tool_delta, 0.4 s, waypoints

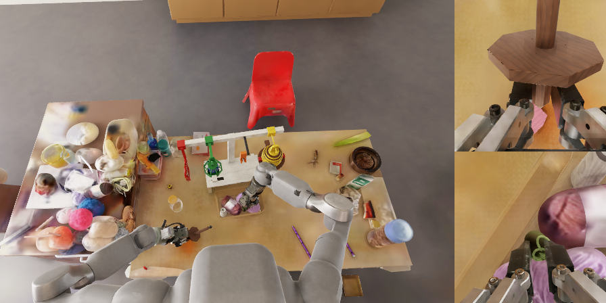R 77 1393 381, -27 92 -30, -75 -1 66, 15. L -184 1382 245, 57 80 17, 22 5 -97, 17. Camera 1451, -1 89 46, 100 1 0

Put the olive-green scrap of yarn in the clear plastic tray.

R496499513500500500485 L500500500500500500483
